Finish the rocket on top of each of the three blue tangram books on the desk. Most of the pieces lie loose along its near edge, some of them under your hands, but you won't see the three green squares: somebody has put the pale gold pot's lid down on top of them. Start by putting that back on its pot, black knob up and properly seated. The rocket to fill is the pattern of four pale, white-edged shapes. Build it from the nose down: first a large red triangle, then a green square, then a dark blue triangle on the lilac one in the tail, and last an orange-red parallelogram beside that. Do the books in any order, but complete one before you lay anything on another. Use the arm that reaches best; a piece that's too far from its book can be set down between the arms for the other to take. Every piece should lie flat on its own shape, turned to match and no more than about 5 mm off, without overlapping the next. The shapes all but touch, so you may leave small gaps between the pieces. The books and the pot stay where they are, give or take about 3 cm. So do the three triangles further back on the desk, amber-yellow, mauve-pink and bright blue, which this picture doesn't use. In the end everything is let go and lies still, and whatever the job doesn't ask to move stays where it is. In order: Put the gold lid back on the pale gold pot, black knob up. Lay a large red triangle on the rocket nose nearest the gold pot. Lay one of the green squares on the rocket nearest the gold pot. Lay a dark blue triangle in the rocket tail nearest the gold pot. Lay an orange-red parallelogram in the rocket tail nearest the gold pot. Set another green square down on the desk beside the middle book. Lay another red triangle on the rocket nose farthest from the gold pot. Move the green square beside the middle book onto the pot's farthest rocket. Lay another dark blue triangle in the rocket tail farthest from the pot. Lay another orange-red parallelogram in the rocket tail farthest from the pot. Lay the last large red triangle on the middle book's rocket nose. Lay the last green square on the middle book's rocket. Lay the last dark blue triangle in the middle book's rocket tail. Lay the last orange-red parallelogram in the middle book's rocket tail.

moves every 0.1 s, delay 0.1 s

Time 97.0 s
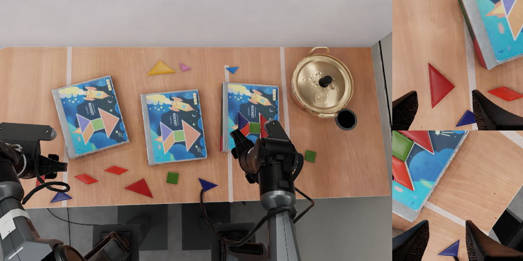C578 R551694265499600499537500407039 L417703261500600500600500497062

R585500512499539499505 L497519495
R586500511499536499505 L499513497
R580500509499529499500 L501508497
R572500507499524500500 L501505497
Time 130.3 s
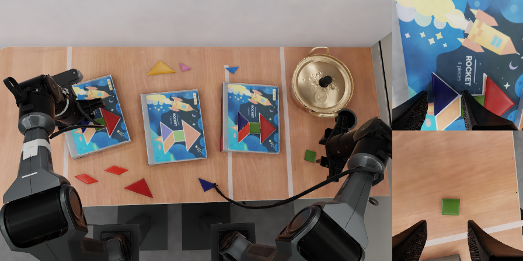C578 R596697272499600498477498403044 L440705293510599499593491536039

L501487455498478503500
L501492431497466504500
L499497420496459506500
L498504423497458507500
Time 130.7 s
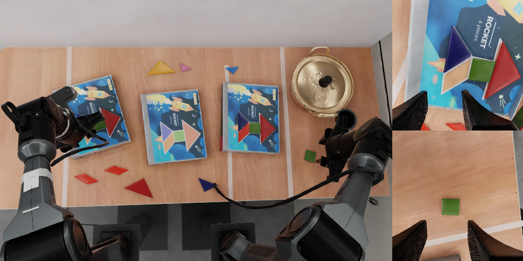C578 R596697272499600498477498403044 L443702273508600498577495563039

L497510430498459507500
L496519455500473506500
L495525477500485504500
L495521494501495503500
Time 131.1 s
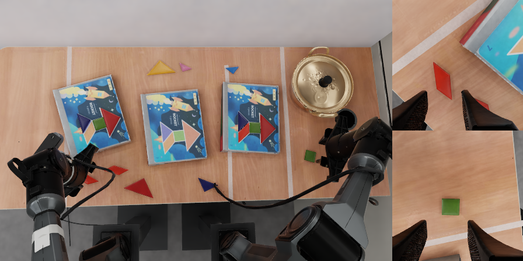C578 R596697272499600498477498403044 L443707255503600497550501587039

L495515500
L495508500
L496505499
L496503498
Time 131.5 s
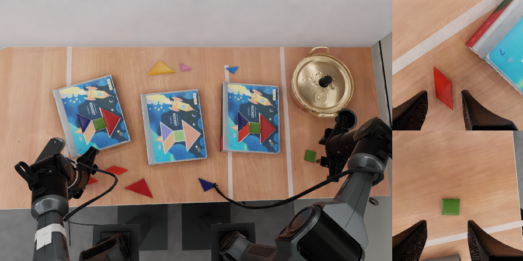C578 R596697272499600498477498403044 L443710256502600500549499587039

L497502497
L497502497
L497502497
L497501498
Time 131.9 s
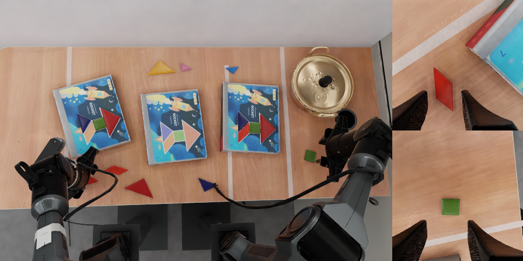C578 R596697272499600498477498403044 L442710256502600499549500587039

L498501499
hold
hold
hold
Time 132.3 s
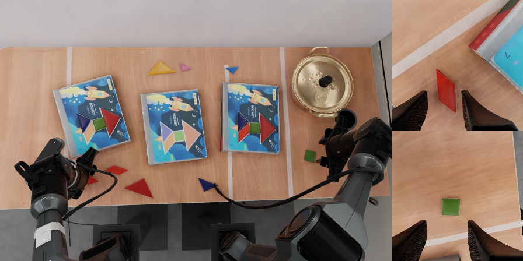C578 R596697272499600498477498403044 L442711255501600498549501587039

hold
L501502500
L501504500500499500500
L502505500
L502505500500498500500
L501505500
L501504500
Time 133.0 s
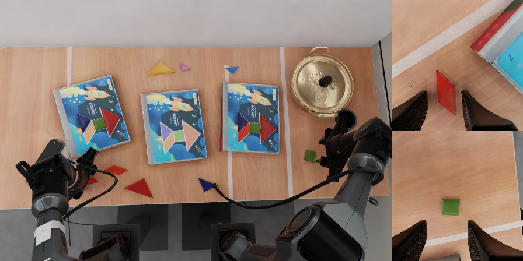C578 R596697272499600498477498403044 L442712255501600498547501588039

L501504500
L501504500
L501503500
L501502500
